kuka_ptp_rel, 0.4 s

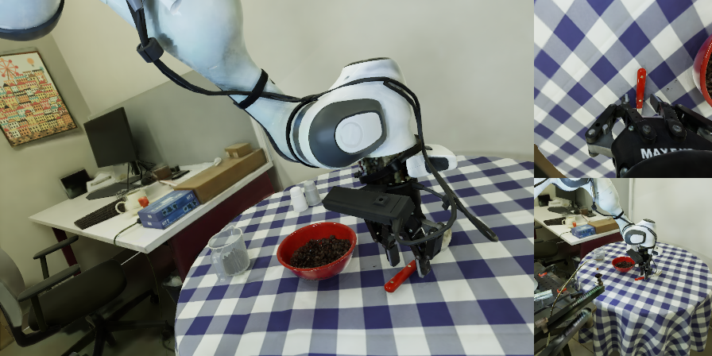R joints -12 53 -15 -97 20 146 -13, 579 -294 20, -4 0 -100, 43 90 -1, 45. Camera 133 -399 382, 76 57 -30, 49 -82 -31

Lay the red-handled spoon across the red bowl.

PTP_REL {A1 -0.47, A2 -0.18, A3 0.46, A4 -0.15, A5 -0.06, A6 0.15, A7 -0.04}
GRIP(44.7)
